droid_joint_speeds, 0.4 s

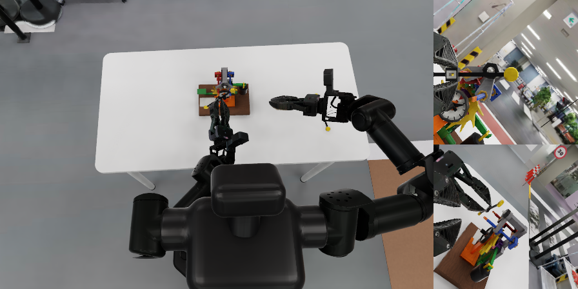R joints -38 -72 45 -105 -91 34 33, 456 -152 242, 28 89 -35, 67 -44 -59, 17. L joints 2 12 -44 -114 -29 38 33, 496 46 169, 100 3 -2, 1 -77 -64, 20. Camera -24 57 1250, 30 0 -95, -2 -100 -1

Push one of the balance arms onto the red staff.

[0.00, 0.00, 0.00, 0.00, 0.00, 0.00, 0.00, 0.82, -0.03, 0.09, 0.02, 0.07, 0.03, -0.19, 0.02, 1.00]
